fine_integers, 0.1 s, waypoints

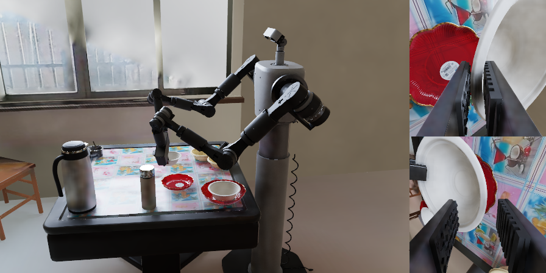R 589 -26 188, -12 56 -82, 15 -81 -57, 29. L 583 120 150, -13 -52 -84, -15 -83 54, 10. Camera 567 1775 878, -10 -93 -34, -99 11 0
58885,-2551,18760,-25255,-2386,981,2941,58321,12011,14951,25638,-2496,-1155,979

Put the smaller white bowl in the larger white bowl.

58903,-2700,18483,-25313,-2364,955,2890,58368,12311,14923,25658,-2537,-1085,557
